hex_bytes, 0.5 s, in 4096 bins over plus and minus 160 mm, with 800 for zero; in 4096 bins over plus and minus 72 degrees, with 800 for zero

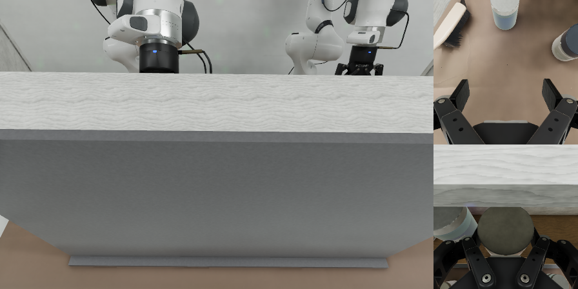R -107 383 315, 0 61 -80, -100 0 0, 75. L 483 606 680, 0 88 -47, -100 0 1, 88. Camera 879, 1 80 60, 100 -1 0

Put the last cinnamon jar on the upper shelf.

7FB80189D80080080097D800800800800800800000
